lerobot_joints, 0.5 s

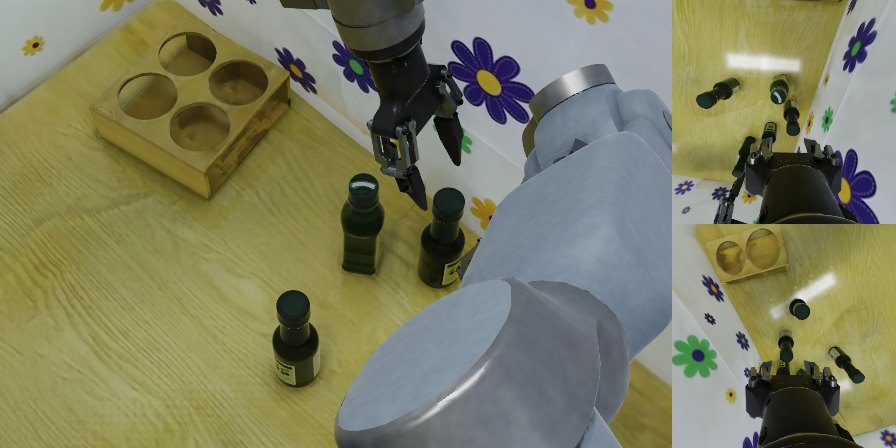R joints 65 66 -123 78 -93 27 43, 583 -171 189, 11 23 -97, -91 41 -1, 62. L joints -46 -81 95 -55 106 -34 -51, 625 -58 189, 6 -37 -93, 98 17 -1, 61. Camera 123 -395 1065, 39 36 -85, 68 -73 0
{"right_j1.pos": 65.5, "right_j2.pos": 65.6, "right_j3.pos": -122.9, "right_j4.pos": 78.1, "right_j5.pos": -92.6, "right_j6.pos": 27.3, "right_j7.pos": 42.9, "right_grip.pos": 60, "left_j1.pos": -46.3, "left_j2.pos": -81.5, "left_j3.pos": 94.6, "left_j4.pos": -55.4, "left_j5.pos": 106.3, "left_j6.pos": -34.2, "left_j7.pos": -50.7, "left_grip.pos": 59}

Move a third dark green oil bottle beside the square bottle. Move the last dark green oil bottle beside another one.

{"right_j1.pos": 65.4, "right_j2.pos": 67.7, "right_j3.pos": -124.3, "right_j4.pos": 78.1, "right_j5.pos": -86.2, "right_j6.pos": 29.2, "right_j7.pos": 39.4, "right_grip.pos": 60, "left_j1.pos": -45.1, "left_j2.pos": -81.8, "left_j3.pos": 92.5, "left_j4.pos": -55.4, "left_j5.pos": 101.9, "left_j6.pos": -40.9, "left_j7.pos": -43.2, "left_grip.pos": 60}
